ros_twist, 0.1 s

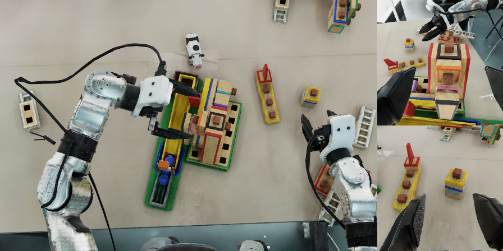R 366 -281 71, 91 17 -37, 16 -99 -5, 54. L 330 -5 203, -18 -93 -33, -98 19 0, 78. Camera 78 5 928, 31 -1 -95, -2 -100 0

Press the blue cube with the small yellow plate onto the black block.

right_twist: {linear: {x: 0.052, y: -0.005, z: -0.024}, angular: {x: -0.08, y: -0.18, z: -0.64}}
right_gripper: {position: 0.056}
left_twist: {linear: {x: -0.014, y: 0.044, z: 0.002}, angular: {x: -0.04, y: 0.00, z: 0.15}}
left_gripper: {position: 0.078}
